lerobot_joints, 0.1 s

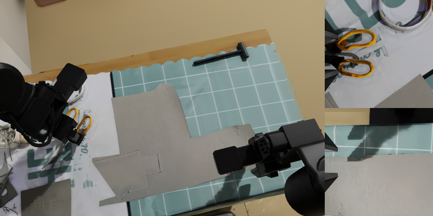R joints -45 -60 87 -149 41 86 83, 241 -203 49, 0 0 -100, 100 5 0, 33. L joints -97 49 -114 -97 118 64 28, 392 236 38, 0 0 -100, -59 -81 0, 49. Camera 160 39 756, 34 -7 -94, -19 -98 0
{"right_j1.pos": -44.6, "right_j2.pos": -60.3, "right_j3.pos": 87.0, "right_j4.pos": -149.4, "right_j5.pos": 40.8, "right_j6.pos": 85.7, "right_j7.pos": 83.5, "right_grip.pos": 31, "left_j1.pos": -96.6, "left_j2.pos": 48.6, "left_j3.pos": -114.3, "left_j4.pos": -97.2, "left_j5.pos": 118.4, "left_j6.pos": 64.3, "left_j7.pos": 28.1, "left_grip.pos": 45}

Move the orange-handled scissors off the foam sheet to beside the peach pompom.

{"right_j1.pos": -44.6, "right_j2.pos": -60.3, "right_j3.pos": 87.0, "right_j4.pos": -149.4, "right_j5.pos": 40.8, "right_j6.pos": 85.7, "right_j7.pos": 83.5, "right_grip.pos": 32, "left_j1.pos": -95.9, "left_j2.pos": 48.1, "left_j3.pos": -114.4, "left_j4.pos": -95.8, "left_j5.pos": 117.7, "left_j6.pos": 64.2, "left_j7.pos": 27.3, "left_grip.pos": 7}
